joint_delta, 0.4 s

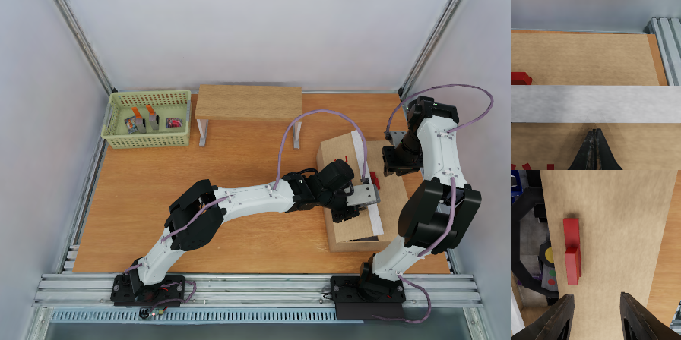R joints -15 96 88 -83 0 -16, 284 -379 172, -2 1 -100, 2 -100 -1, 33. L joints -68 127 103 -13 17 12, 187 -282 151, 1 -82 -58, -100 -2 1, 0. Camera -167 3 961, 50 0 -86, 0 -100 0

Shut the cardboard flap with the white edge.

R499493496501500499501 L492556547453479509500
